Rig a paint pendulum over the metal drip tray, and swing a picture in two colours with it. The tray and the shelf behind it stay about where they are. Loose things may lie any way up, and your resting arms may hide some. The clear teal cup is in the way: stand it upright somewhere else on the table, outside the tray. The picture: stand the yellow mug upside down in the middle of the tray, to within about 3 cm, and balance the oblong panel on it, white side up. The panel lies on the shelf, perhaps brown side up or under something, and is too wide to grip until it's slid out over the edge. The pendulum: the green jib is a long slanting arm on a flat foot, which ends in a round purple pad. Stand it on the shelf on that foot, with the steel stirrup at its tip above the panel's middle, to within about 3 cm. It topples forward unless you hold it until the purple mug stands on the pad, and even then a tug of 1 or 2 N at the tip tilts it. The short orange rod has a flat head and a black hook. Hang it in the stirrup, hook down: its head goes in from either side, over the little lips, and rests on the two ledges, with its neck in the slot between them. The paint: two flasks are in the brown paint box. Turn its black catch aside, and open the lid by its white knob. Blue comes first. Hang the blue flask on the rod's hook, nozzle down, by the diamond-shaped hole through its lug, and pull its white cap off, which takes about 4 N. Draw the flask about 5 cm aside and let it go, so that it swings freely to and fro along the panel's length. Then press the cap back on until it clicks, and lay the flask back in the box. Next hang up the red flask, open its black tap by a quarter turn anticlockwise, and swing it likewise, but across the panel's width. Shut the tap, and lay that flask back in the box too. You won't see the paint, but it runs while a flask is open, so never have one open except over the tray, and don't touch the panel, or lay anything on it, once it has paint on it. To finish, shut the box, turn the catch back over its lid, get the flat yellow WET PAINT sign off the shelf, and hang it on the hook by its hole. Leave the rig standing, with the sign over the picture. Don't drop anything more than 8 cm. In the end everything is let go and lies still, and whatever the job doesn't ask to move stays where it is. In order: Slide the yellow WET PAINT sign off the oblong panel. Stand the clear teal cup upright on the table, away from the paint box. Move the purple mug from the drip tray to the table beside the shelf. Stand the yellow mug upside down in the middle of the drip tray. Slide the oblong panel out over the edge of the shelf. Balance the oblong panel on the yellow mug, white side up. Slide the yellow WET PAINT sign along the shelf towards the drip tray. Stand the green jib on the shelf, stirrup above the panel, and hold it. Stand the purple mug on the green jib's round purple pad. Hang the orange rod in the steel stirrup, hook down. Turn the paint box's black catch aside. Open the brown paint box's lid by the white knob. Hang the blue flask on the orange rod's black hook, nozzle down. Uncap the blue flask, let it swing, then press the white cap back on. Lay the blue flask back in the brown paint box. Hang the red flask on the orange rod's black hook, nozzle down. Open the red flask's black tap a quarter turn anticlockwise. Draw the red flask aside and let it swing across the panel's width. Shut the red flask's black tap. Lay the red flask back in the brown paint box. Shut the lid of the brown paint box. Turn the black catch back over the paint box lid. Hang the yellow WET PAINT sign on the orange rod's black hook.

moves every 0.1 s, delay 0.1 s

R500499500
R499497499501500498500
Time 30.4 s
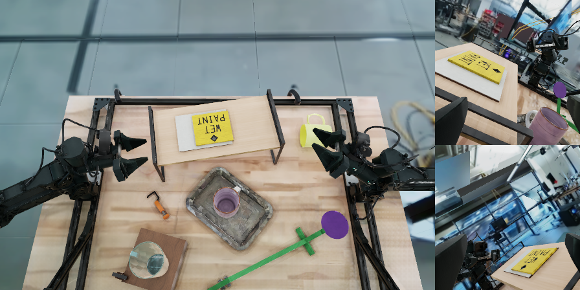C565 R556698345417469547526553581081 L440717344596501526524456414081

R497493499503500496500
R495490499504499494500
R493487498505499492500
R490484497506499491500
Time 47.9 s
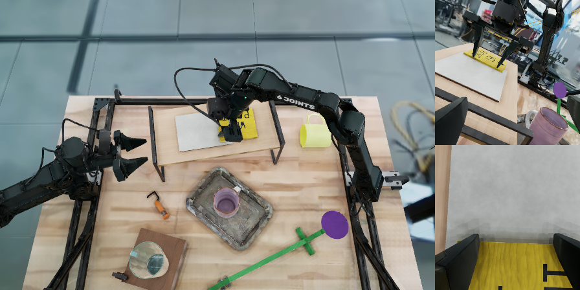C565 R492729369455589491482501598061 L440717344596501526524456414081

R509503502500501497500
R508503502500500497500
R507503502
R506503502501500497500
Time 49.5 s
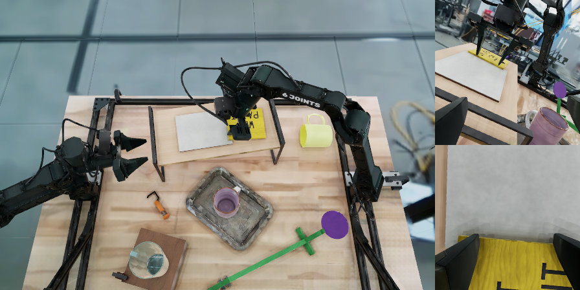C565 R499730370461592493482501598061 L440717344596501526524456414081

R503503501
R502503501
R501503500
R501503500
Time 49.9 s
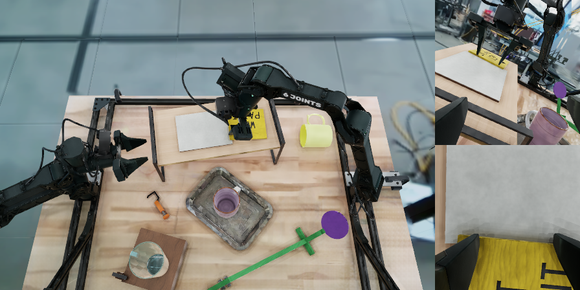C565 R500730371462592493483500599061 L440717344596501526524456414081

R501503501
R501503501
R501502501
R501503500
R501503500
R501503500
R501503500
R501503500
R501503501
R503503501500499499500
R504503501500498499500
R507504501500496499500
R509504501500494499500
R510505502499494499500
R511505502500496498500
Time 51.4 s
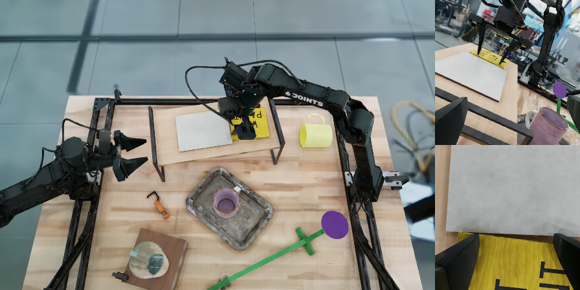C565 R503731371463592490476501597061 L440717344596501526524456414081

R511502502500497499500
R512503502
R508503502
R504497500
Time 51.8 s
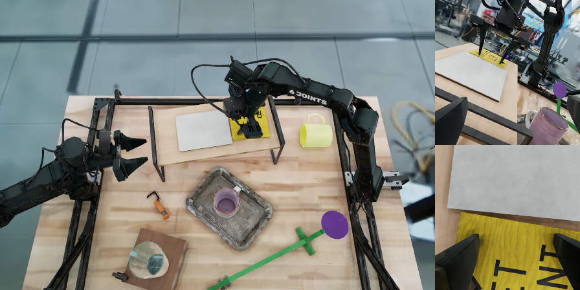C565 R506731371463592489473501596061 L440717344596501526524456414081

R502490500
R501486500
R500483500
R499481501
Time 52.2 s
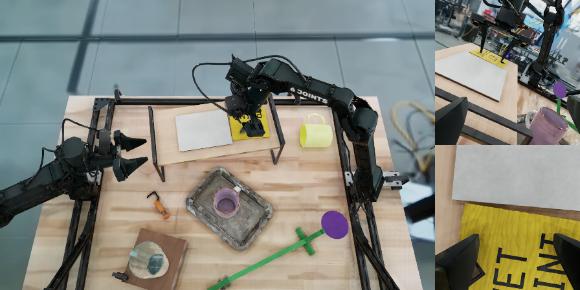C565 R508727372466593489474502596061 L440717344596501526524456414081

R499483500
R498484500
R498490500
R499495501
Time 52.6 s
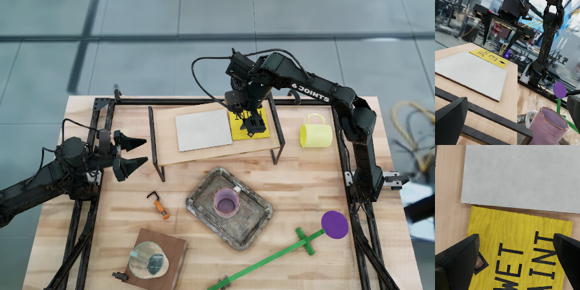C565 R508723372466593489474502596061 L440717344596501526524456414081

R499497500
R499497500
R499497500
R499497501
R499497500
hold
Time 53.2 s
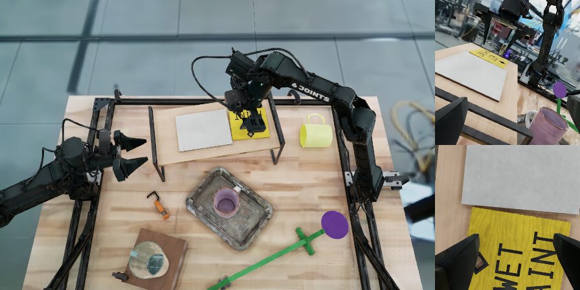C565 R508722372466593489474502596061 L440717344596501526524456414081

hold
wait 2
L500499499
L502497495499502503500
L504495489498505506500
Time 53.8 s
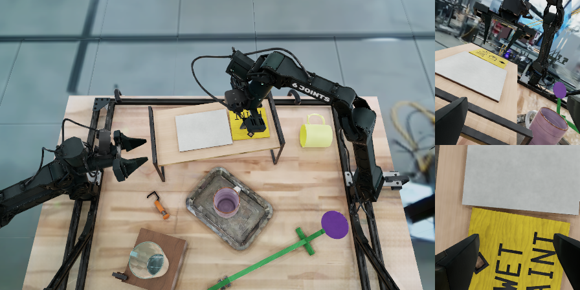C565 R508722372466593489474502596061 L440717344596502526524456414081

L505492484497507509500
L506490480496509512500
L507488476496511514500
L509486471497513516500
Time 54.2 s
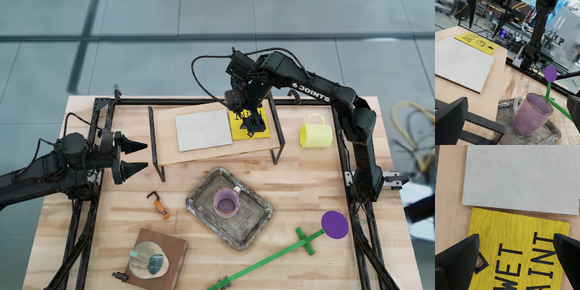C565 R508722372466593489474502596061 L443713336597519514521455413081

L510486468499514518500
L510486465500515520500
L509488462502516521500
L509488459504516521500
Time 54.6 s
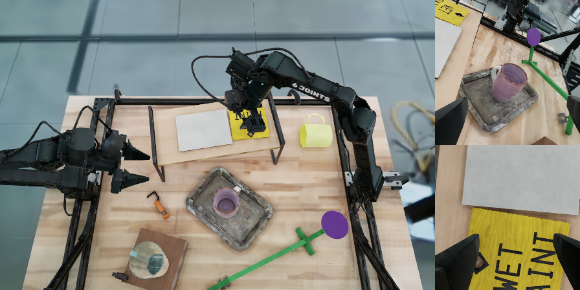C565 R508722372466593489474502596061 L446707322589544493513459410081

L508489457506517521500
L507491455508517521500
L504495455509517520500
L502497453510517518500
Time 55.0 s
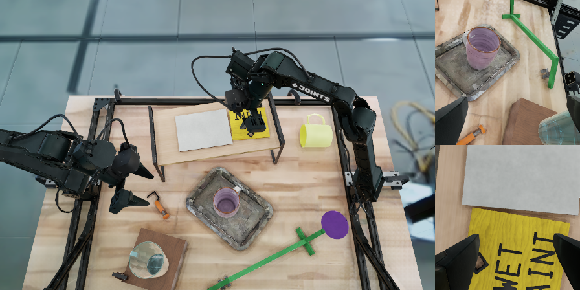C565 R508722372466593489474502596061 L449705304567571480502472404081

L499498456511516516500
L497500458511515515500
L495501463511514513500
L494503467510512510500
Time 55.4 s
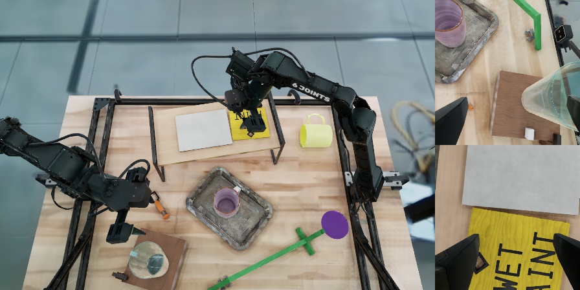C565 R508722372466593489474502596061 L448705287546586480485485402081

L494503473509510507500
L495502480506507505500
L496501489504504503500
L498500496
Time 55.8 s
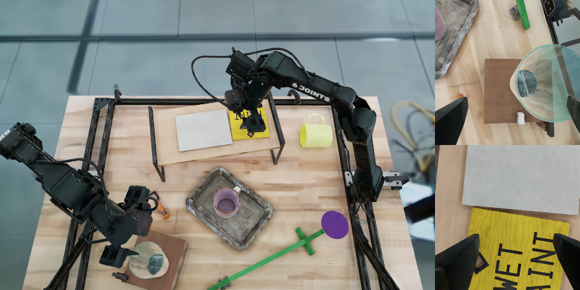C565 R508722372466593489474502596061 L446706278537591484475493403081

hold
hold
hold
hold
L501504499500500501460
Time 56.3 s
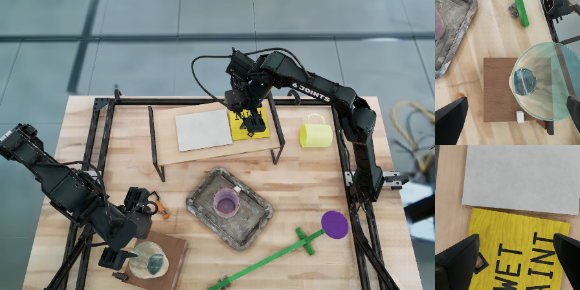C565 R508722372466593489474502596061 L446706278537591484475494403081

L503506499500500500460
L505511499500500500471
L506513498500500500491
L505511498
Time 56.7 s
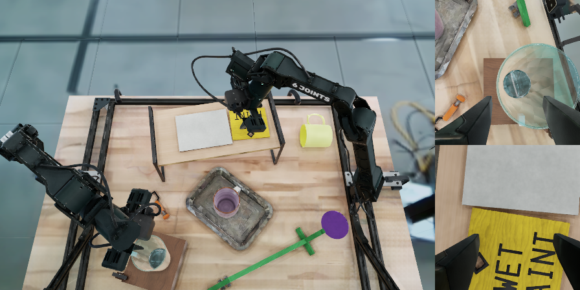C565 R508722372466593489474502596061 L448710278537592485475494403040

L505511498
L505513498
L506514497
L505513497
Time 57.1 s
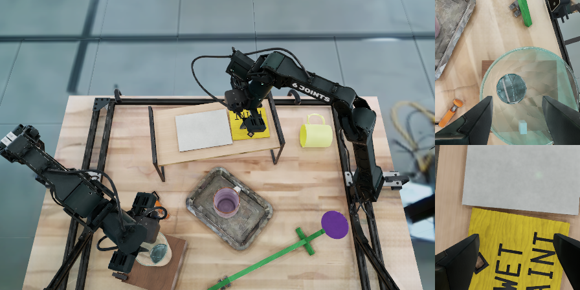C565 R508722372466593489474502596061 L450714277537592484475494403040

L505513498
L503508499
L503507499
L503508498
